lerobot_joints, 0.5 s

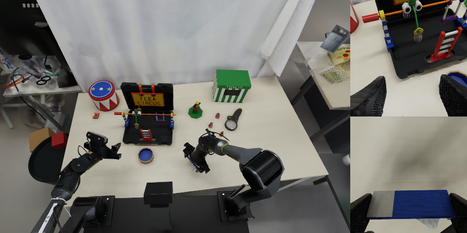R joints 28 90 -38 18 40 75, 183 -134 64, -4 21 -98, -82 -56 -8, 83. L joints 1 49 -23 -44 25 55, 245 233 194, 71 -29 -64, -37 -93 0, 60. Camera -112 -33 950, 54 -3 -84, -5 -100 0
{"right_j1.pos": 28.0, "right_j2.pos": 90.1, "right_j3.pos": -38.3, "right_j4.pos": 18.3, "right_j5.pos": 40.4, "right_j6.pos": 74.7, "right_grip.pos": 83, "left_j1.pos": 0.7, "left_j2.pos": 49.4, "left_j3.pos": -22.7, "left_j4.pos": -44.3, "left_j5.pos": 25.2, "left_j6.pos": 55.4, "left_grip.pos": 61}

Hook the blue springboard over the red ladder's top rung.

{"right_j1.pos": 36.8, "right_j2.pos": 79.4, "right_j3.pos": -36.1, "right_j4.pos": 8.0, "right_j5.pos": 32.6, "right_j6.pos": 73.2, "right_grip.pos": 73, "left_j1.pos": 0.7, "left_j2.pos": 49.4, "left_j3.pos": -22.7, "left_j4.pos": -44.3, "left_j5.pos": 25.2, "left_j6.pos": 55.4, "left_grip.pos": 62}
